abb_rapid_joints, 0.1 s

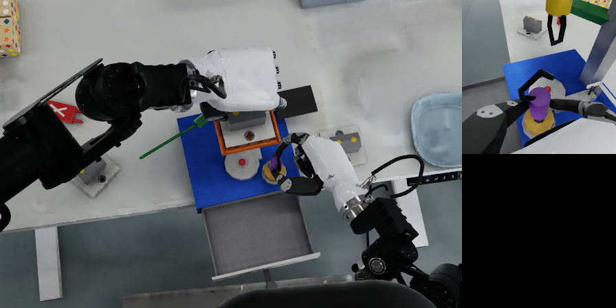R joints 19 -18 33 90 -94 -22 -22, 390 -50 118, 16 88 -46, 99 -16 3, 18, tips -15 124 191, -16 171 200, -26 128 150, -48 134 144, -69 139 137. L joints -91 24 -10 -78 117 -21 -31, 417 -1 304, -19 -5 -98, 18 -98 2, 51, tips 57 120 194, 59 192 202, 60 135 146, 80 139 136, 101 145 128. Camera 95 35 1181, 29 -1 -96, -5 -100 0
T_ROB_R: MoveAbsJ [19.2,-18.4,32.6,90.0,-94.1,-21.7,-21.9], vmax, fine, tool0;
T_ROB_R: g_MoveTo 18.4;
T_ROB_R: Set_thumb [-15.1,124.1,191.0];
T_ROB_R: Set_index [-16.4,170.8,200.1];
T_ROB_R: Set_middle [-26.3,127.7,149.8];
T_ROB_R: Set_ring [-47.8,134.2,143.6];
T_ROB_R: Set_little [-68.8,139.5,137.5];
T_ROB_L: MoveAbsJ [-90.6,24.4,-9.9,-78.0,116.8,-21.0,-31.0], vmax, fine, tool0;
T_ROB_L: g_MoveTo 51.1;
T_ROB_L: Set_thumb [57.3,120.0,193.6];
T_ROB_L: Set_index [59.4,192.4,201.7];
T_ROB_L: Set_middle [59.8,135.5,146.3];
T_ROB_L: Set_ring [79.8,139.4,136.4];
T_ROB_L: Set_little [100.7,144.7,128.5];

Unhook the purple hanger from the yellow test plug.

T_ROB_R: MoveAbsJ [18.9,-19.2,32.9,89.7,-93.6,-21.5,-20.8], vmax, fine, tool0;
T_ROB_R: g_MoveTo 0.0;
T_ROB_R: Set_thumb [-15.1,124.0,191.0];
T_ROB_R: Set_index [-16.3,170.9,200.2];
T_ROB_L: MoveAbsJ [-90.5,24.2,-9.4,-77.9,116.9,-21.6,-31.4], vmax, fine, tool0;
T_ROB_L: g_MoveTo 34.2;
T_ROB_L: Set_thumb [57.3,119.6,193.6];
T_ROB_L: Set_index [59.5,191.8,201.7];
